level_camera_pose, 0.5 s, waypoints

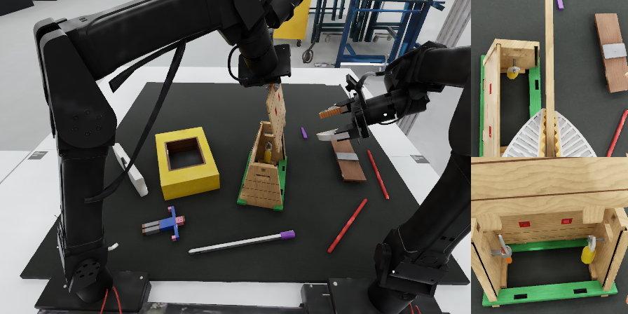R 211 335 511, -83 50 25, 29 0 96, 89. L 84 250 535, 35 78 52, 94 -27 -22, 4. Camera 563, 0 65 76, 100 0 0
R553584378417550525529500596089 L521562384535578552594473478004

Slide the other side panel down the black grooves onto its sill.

R553584378417550525529500596090 L521567386529580552596479480000
